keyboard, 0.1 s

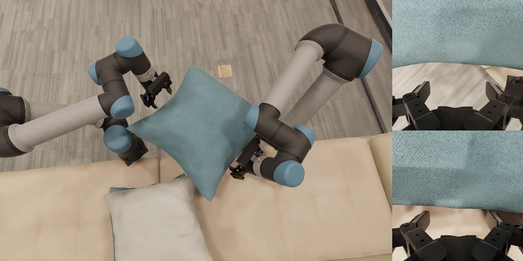R 173 852 141, -34 89 30, 63 -2 78, 85. L -147 827 403, 26 94 -21, -63 1 -78, 85. Camera 1534, 0 95 30, 100 0 0

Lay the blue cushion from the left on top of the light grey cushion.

R> d1 s3 L> r2 s6 j1
